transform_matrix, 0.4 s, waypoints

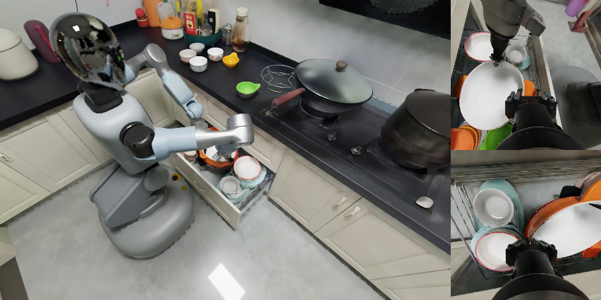R 449 -218 222, 29 9 -95, 8 99 12, 9. L 322 -87 294, -21 -36 -91, -98 10 19, 43. Camera -108 -725 1334, 43 43 -79, 72 -70 1
right matrix: -0.953 0.082 0.293 0.449 0.113 0.989 0.090 -0.218 -0.283 0.119 -0.952 0.222; gripper: 0.009
left matrix: -0.024 -0.978 -0.209 0.322 -0.928 0.100 -0.359 -0.087 0.372 0.186 -0.910 0.294; gripper: 0.043

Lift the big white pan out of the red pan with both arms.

right matrix: -0.954 0.084 0.287 0.445 0.116 0.989 0.096 -0.219 -0.276 0.125 -0.953 0.240; gripper: 0.000
left matrix: -0.023 -0.977 -0.214 0.321 -0.930 0.100 -0.354 -0.090 0.367 0.190 -0.911 0.314; gripper: 0.000
